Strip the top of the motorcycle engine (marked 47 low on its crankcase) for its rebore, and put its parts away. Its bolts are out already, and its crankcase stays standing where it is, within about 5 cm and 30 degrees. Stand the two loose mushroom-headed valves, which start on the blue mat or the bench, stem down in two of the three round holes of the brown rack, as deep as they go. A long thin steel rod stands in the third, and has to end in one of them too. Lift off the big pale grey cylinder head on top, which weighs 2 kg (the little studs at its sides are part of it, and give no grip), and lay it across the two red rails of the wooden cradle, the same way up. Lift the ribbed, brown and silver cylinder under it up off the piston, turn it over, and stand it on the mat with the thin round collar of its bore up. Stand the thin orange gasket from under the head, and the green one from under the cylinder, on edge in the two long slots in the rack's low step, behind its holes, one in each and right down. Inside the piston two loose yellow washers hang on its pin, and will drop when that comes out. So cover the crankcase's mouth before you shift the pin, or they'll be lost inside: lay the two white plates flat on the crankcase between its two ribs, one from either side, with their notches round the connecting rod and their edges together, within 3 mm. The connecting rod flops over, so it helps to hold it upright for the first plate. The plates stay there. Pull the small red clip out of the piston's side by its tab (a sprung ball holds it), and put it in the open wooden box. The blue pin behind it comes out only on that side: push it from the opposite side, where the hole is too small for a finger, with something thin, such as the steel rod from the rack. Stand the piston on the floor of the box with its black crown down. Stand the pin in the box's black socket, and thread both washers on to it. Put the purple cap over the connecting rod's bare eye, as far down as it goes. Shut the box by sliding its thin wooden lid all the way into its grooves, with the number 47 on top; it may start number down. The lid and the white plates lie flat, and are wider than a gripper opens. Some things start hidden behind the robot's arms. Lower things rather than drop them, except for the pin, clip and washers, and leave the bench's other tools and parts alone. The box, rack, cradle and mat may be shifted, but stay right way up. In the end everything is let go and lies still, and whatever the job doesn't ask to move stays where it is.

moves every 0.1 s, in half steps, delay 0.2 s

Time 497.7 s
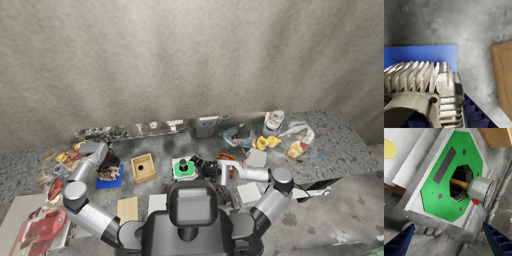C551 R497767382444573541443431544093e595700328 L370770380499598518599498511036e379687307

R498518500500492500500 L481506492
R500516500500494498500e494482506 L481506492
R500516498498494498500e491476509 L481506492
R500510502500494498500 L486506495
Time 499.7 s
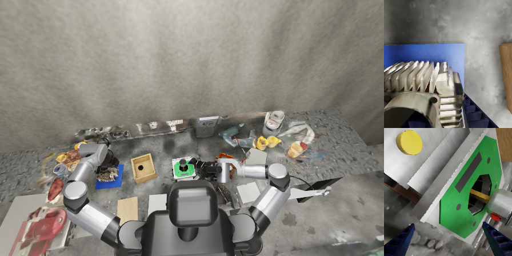C551 R496774382442574533436433536093e592695330 L367771379497598517599501512036e379687307

L502508500
L504510500500502500490
L504512500
L504508500
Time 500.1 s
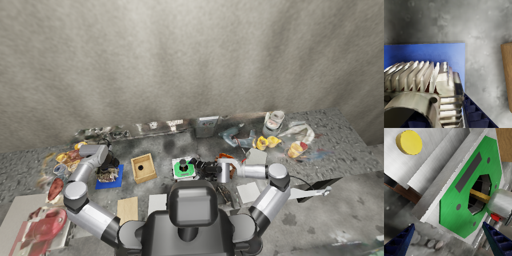C551 R496774382442574533436433536093e592695330 L367773379497598517599501512036e379688307

L502508500
L502510500
L504510500
L504510500
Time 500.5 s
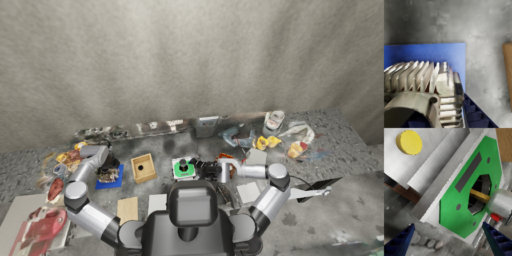C551 R496774382442574533436433536093e592695330 L367775379497598517599501512036e379688307

L504510502
L504510500
L502512500
L502516498
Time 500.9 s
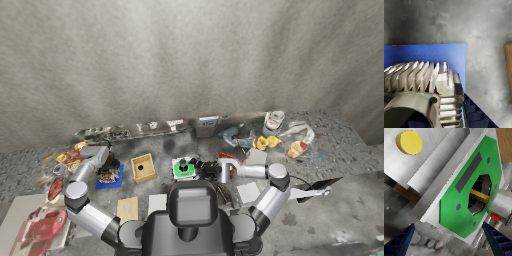C551 R496774382442574533436433536093e592695330 L367776379497598518599501511037e379689307

L502516498
L500500500
hold
hold
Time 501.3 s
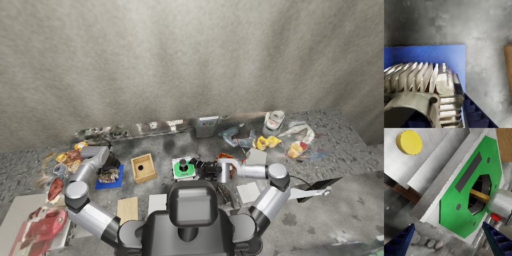C551 R496774382442574533436433536093e592695330 L367776379497598518599501511036e379689307

hold
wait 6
L502502500502500500517
L502502500502500500517
L502502498500500500514
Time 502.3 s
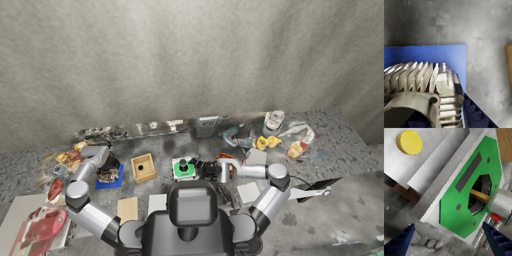C551 R496774382442574533436433536093e592695330 L367776379497598517599501511036e379689307

hold
hold
hold
hold
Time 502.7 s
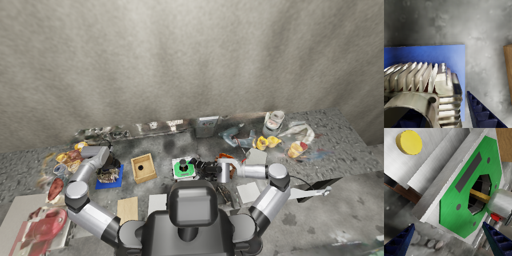C551 R496774382442574533436433536093e592695330 L368776379497598518599501511052e379689307

L500466500
L498430500
L500410506
L502412506
L500446504
L500480504
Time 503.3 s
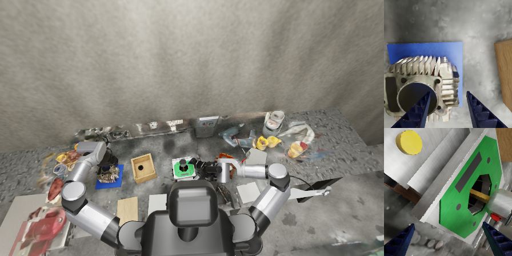C551 R496774382442574533436433536093e592695330 L368764379497598517599501512052e379685306

hold
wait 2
R500504502
R500510504
R500514502
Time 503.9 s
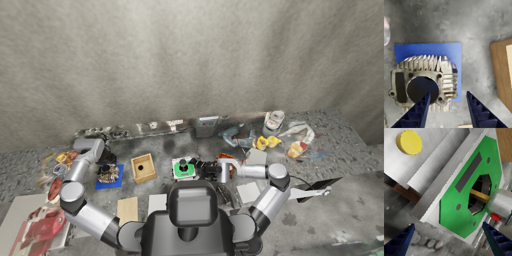C551 R496774382442574533436433536093e592695330 L367759379497598518599501512052e379683305

R502516502
R500514500e491486507
R500514498e489482507
R500512498
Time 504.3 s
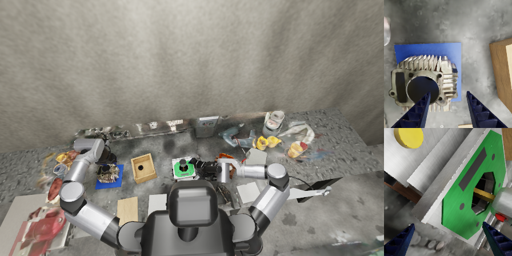C551 R496776383442574534436433537093e591696331 L367759379497598518599501512052e379683305

R500514500
R500514498
R500500500500500500500
R500500500
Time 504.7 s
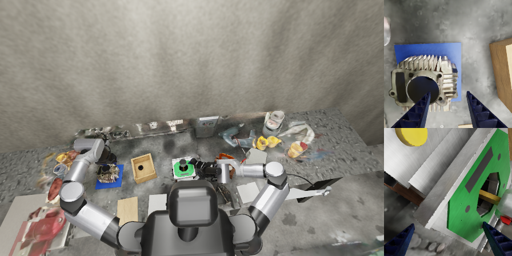C551 R495777383441573534436432535094e590694332 L367759379497598518599501511052e379683305

hold
hold
R498504498
R498506498
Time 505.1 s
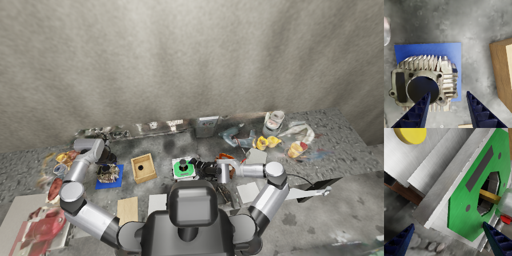C551 R495777384441573534436432536094e590695332 L367759379497598518599501511052e379683305

R510506503502500502500
R521506510
R527506512500500502500e507482493
R523506512502502502500e504480496
R521506510
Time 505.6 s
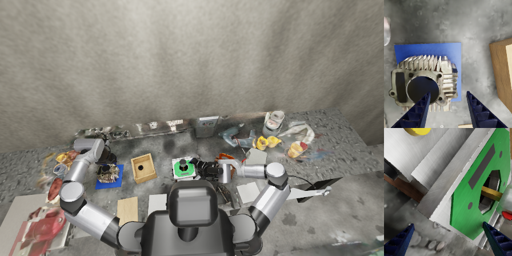C551 R497777385440572534437430534094e591695331 L367759379497598518599501511052e379683305

R512504503
R514504503500500502500
R516506505
R517506507
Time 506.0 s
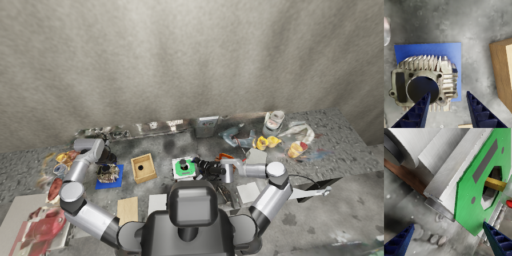C551 R500777386439571536438429534094e592692330 L367759379497598518599501511052e379683305

R515504507500502502500
R514504505
R506504500
R502504500
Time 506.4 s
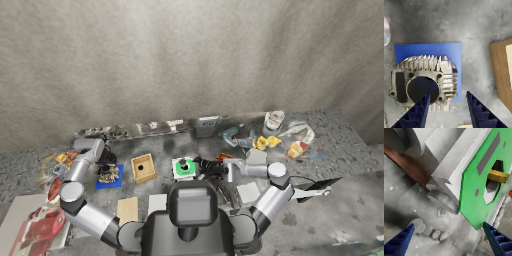C551 R502777387438570536439428533094e593692329 L367759379497598518599501511052e379683305

R502504500
R504504500
R502504500
R502504498
R502504498
R502504498
R502504498
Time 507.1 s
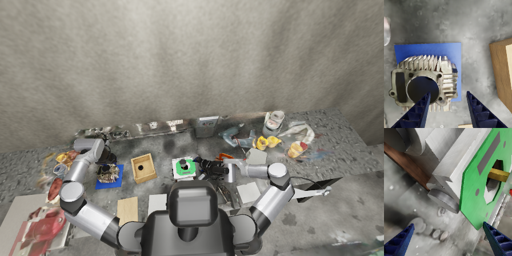C551 R502777388438569536439428533094e593692329 L367759379497598518599501511052e379683305

R502496498
R500488498
R487490491
R471494486
R475498486
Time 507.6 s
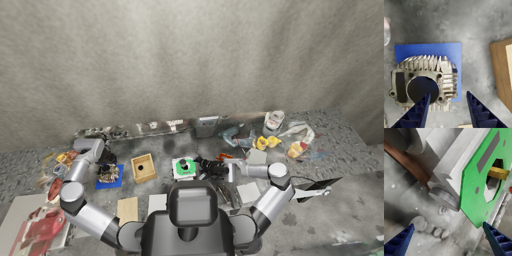C551 R503777387439570537439429534094e593692329 L367759379497598518599501511052e379683305

R487502493
R494508498
R496506500
R498504498
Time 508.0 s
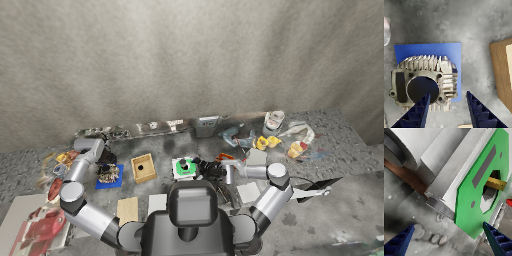C551 R500777386438570536439428534094e593693330 L367759379497598518599501511052e379683305

R506504498
R512504499
R514504501
R516504501e500486498
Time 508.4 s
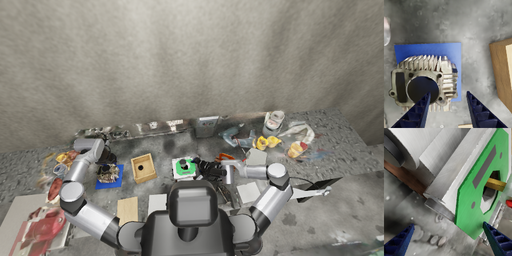C551 R499777386438569536439428533094e593694330 L367759379497598518599501511052e379683305

R518504501
R518504503
R510504501
R506502500
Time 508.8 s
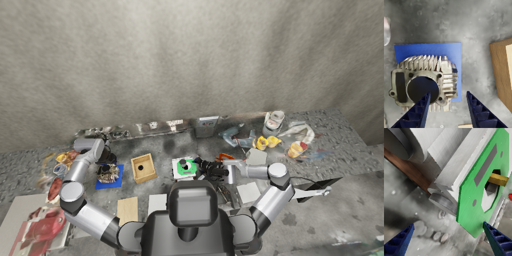C551 R502777386437569536440428533095e593692329 L367759379497598518599501511052e379683305

R504502500
R504504500
R504504500
R504504500
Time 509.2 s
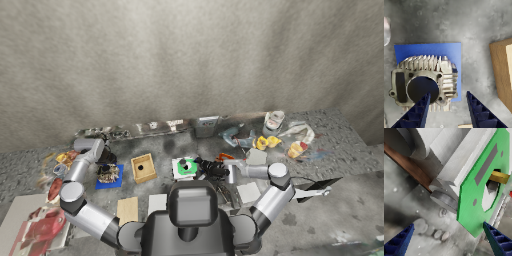C551 R503777386437569536440428533095e593691329 L367759379497598518599501511052e379683305

R504502498
R504502498
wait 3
R501492492
R503482484
R495476486507498513489
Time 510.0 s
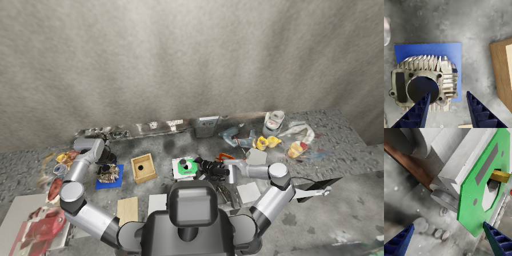C551 R503777386438569536439428534095e594692328 L367759379497598518599501511052e379683305

R485476491514498525489
R487484489516500531480
R485482491517500533485
R489484493515502533478
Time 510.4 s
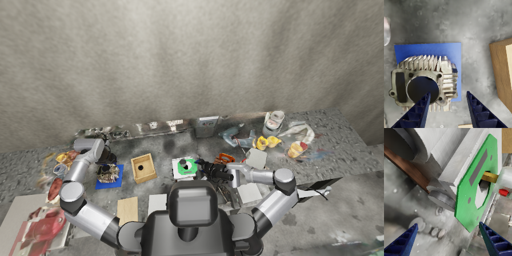C551 R503774384431560541447420529081e600698322 L368759379497598518599501511052e379683305

R490484495515502533485
R492482499517500533480
R496484502518500531487
R500486506518500531484
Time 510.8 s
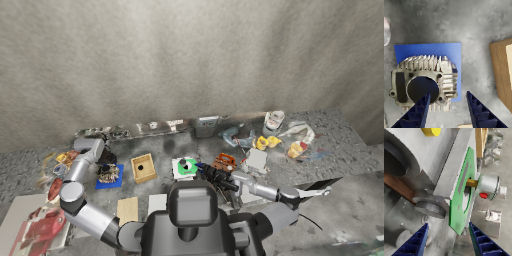C551 R500772382420537546467407518053e605719309 L368759379497598518599501511052e379683305

R499486508518498531489
R501488508518496531484
R501490510518496531489
R505496508509498517471
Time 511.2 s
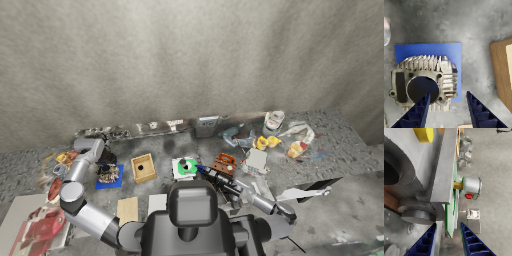C551 R499769382413512547489401505031e601737298 L368759379497598518599501511052e379683305

R506498506504500504476
R502490504504500500489
R500494502
R502494502
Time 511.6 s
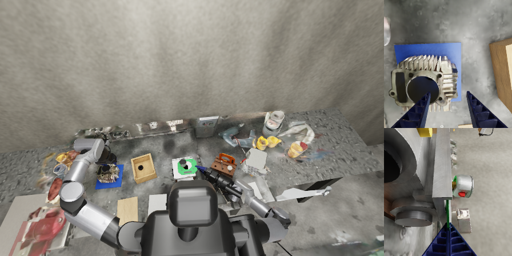C551 R499769383411500546500400500002e596744295 L368759379497598518599501511052e379683305

R502494502
R500496502
R500496502
R500496502
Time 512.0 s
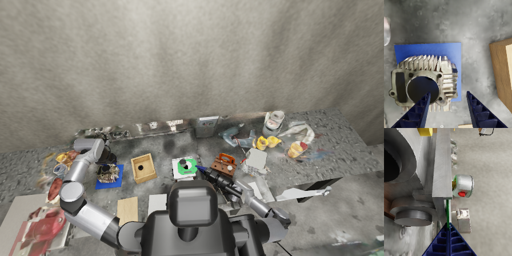C551 R499769383411500546499400500002e596744295 L368759379497598518599501511052e379683305

R500496502
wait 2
R500488500501500492498
R500482498503500482498
R492482495503500482498
R488486495501500486498
R479492492501498492498
R469498489
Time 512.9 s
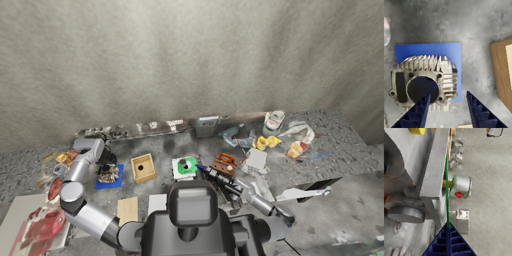C551 R499766383412508547490401498002e599739297 L368759379497598518599501511052e379683305

R473498490
R479494492
R486486495
R492480495
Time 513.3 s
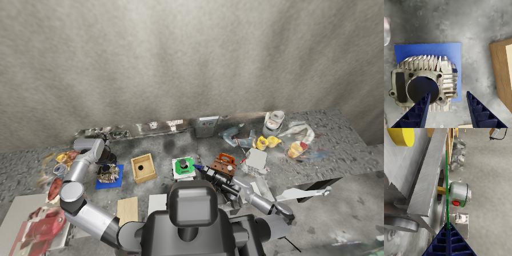C551 R495765382412511547487401497002e599738299 L368759379497598518599501511052e379683305

R496466500
R496452502
R494444502
R494442502
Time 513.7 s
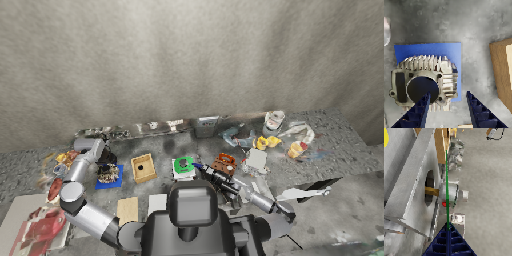C551 R494760383412511547486401497002e601736300 L368759379497598518599501511052e379683305

R496466500
R496490498
R498504496
R498504496
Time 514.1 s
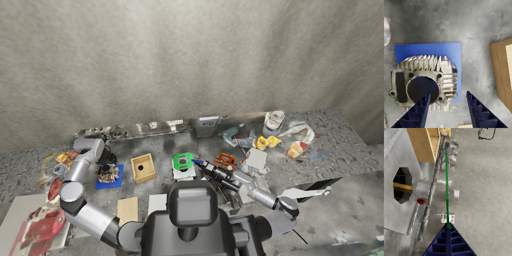C551 R493750384412510546486401497002e603730303 L368759379497598518599501511052e379683305

R498504496
R498504496
R498502498
hold
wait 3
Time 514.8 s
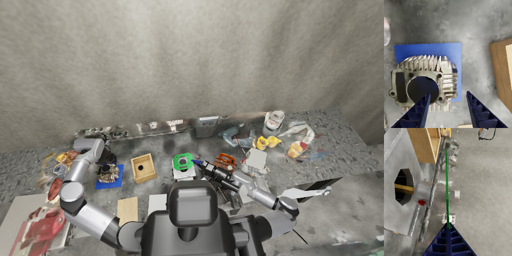C551 R493750383412511546487401497002e604727304 L368759379497598518599501511052e379683305

R514472505507490491498
R527442510514480481498
R535430519518478475498
R535438517518478473498
R535446519520480474498
R532452521520480474498
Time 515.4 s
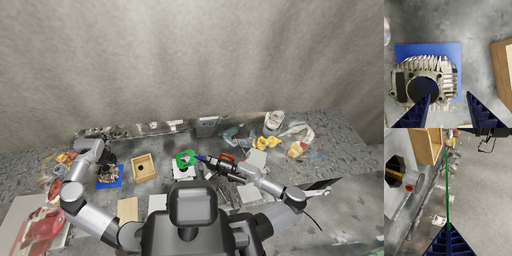C551 R498740385408519535475404486002e607710310 L368759379497598518599501511052e379683305

R530462522520482474498
R530466526520484472498
R528476524520484472498
R528480526520484472498
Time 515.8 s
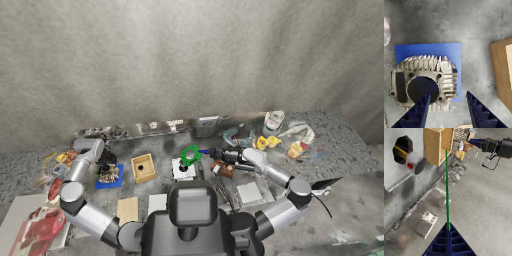C551 R504731388409533525460414469002e606694313 L368759379497598518599501511052e379683305

R526490526518484471498
R522494526518484473498
R520500524518484473498
R520504524518484471498
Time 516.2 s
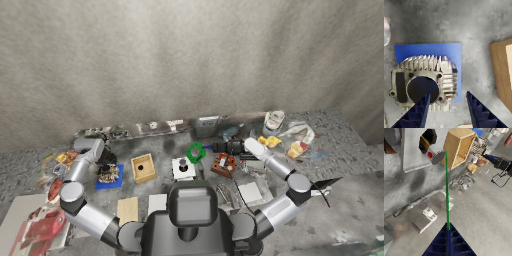C551 R509728392415548519449429452002e603687317 L368759379497598518599501511052e379683305

R516506523516482471498
R516508521514482471498
R514506521514484471498
R515506519514482471498
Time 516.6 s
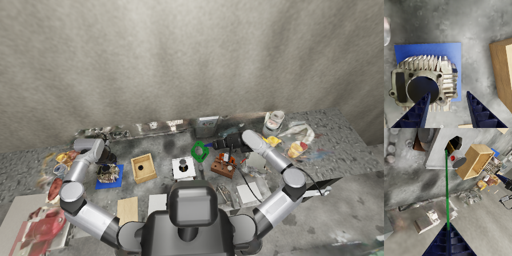C551 R512729395423562515444444439002e599685322 L368759379497598518599501511052e379683305

R513504517514480471498
R515504519512482471498
R513500517512482471498
R513500515512482471498
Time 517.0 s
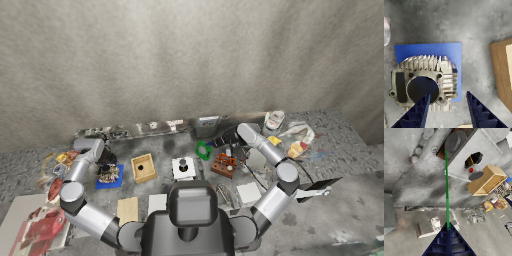C551 R515731399438577512443466425002e591681328 L368759379497598518599501511052e379683305

R511496513513484469498
R511492511513484469498
R511488509513484469498
R515490507513486469498
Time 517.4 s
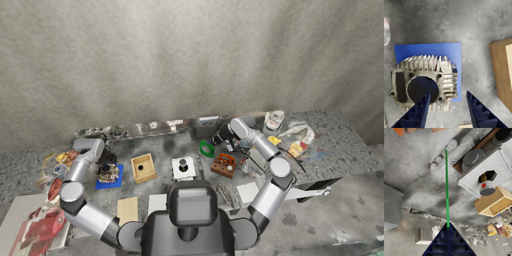C551 R518731401455588512448485416002e584677332 L368759379497598518599501511052e379683305

R520498502510488475498
R526508498508488481498
R539524489505492486498
R547534484503498492498
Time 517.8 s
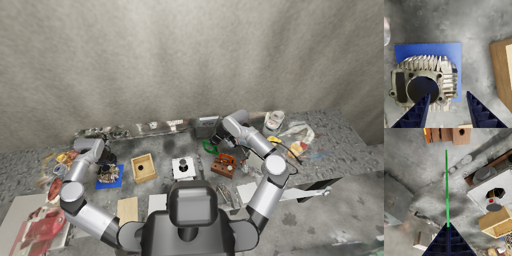C551 R521731402471595515455501411002e580673333 L368759379497598518599501511052e379683305

R554544478
R554546476e543502469
R533530485e524496480
R529524486
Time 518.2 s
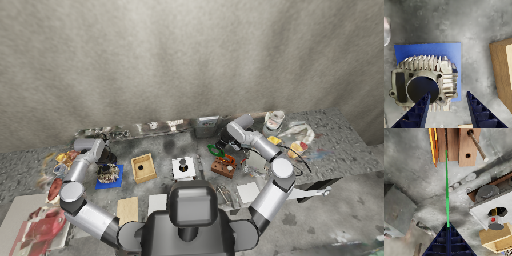C551 R529736399475596516457505410002e585673330 L368759379497598518599501511052e379683305

R531524486
R537530485
R521520492
R517516493
